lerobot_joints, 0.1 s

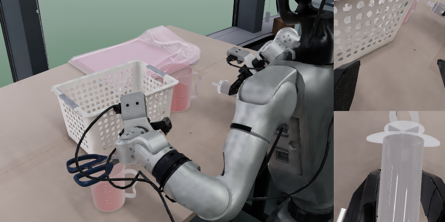R joints -27 -53 1 -11 78 73 -22, 304 -204 46, 55 17 -82, 21 -98 -6, 38. L joints 0 46 21 -18 -41 39 -55, 259 167 114, 57 -75 -34, -71 -65 26, 73. Camera -294 655 602, 61 -60 -52, -70 -72 0
{"right_j1.pos": -27.1, "right_j2.pos": -52.7, "right_j3.pos": 1.2, "right_j4.pos": -11.4, "right_j5.pos": 78.3, "right_j6.pos": 73.1, "right_j7.pos": -21.6, "right_grip.pos": 45, "left_j1.pos": -0.3, "left_j2.pos": 46.1, "left_j3.pos": 20.8, "left_j4.pos": -18.4, "left_j5.pos": -41.5, "left_j6.pos": 38.5, "left_j7.pos": -54.7, "left_grip.pos": 87}

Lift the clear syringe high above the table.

{"right_j1.pos": -27.1, "right_j2.pos": -56.3, "right_j3.pos": -4.6, "right_j4.pos": -12.0, "right_j5.pos": 84.3, "right_j6.pos": 75.3, "right_j7.pos": -17.3, "right_grip.pos": 0, "left_j1.pos": -0.4, "left_j2.pos": 46.5, "left_j3.pos": 21.4, "left_j4.pos": -19.1, "left_j5.pos": -42.2, "left_j6.pos": 39.5, "left_j7.pos": -54.4, "left_grip.pos": 86}
